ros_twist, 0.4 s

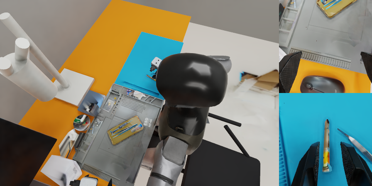R 156 -264 43, 59 -16 -79, -25 -97 1, 27. L 194 280 125, 14 -66 -74, -98 -20 0, 81. Camera 65 201 746, 17 -42 -89, -94 -35 -1

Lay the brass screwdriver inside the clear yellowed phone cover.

right_twist: {linear: {x: 0.001, y: 0.001, z: -0.054}, angular: {x: 0.00, y: 0.00, z: 0.00}}
right_gripper: {position: 0.028}
left_twist: {linear: {x: 0.000, y: 0.000, z: 0.000}, angular: {x: 0.00, y: 0.00, z: 0.00}}
left_gripper: {position: 0.082}
